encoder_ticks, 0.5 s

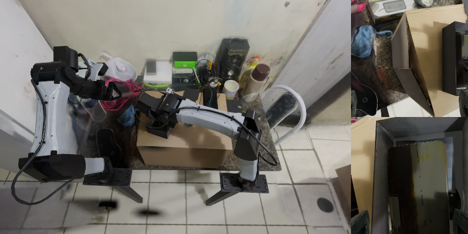R joints 68 110 102 -62 28 84, 236 69 372, 55 11 -83, -26 -92 -30, 79. L joints 9 72 90 -85 26 14, 250 274 483, 41 -38 -83, -25 -92 29, 97. Camera -174 2 1039, 51 1 -86, 4 -100 1
2824,3305,3213,1345,2370,3000,79,2152,2868,3074,1082,2345,2210,97

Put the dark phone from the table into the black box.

2823,3319,3286,1277,2364,2998,79,2152,2868,3074,1081,2345,2210,98
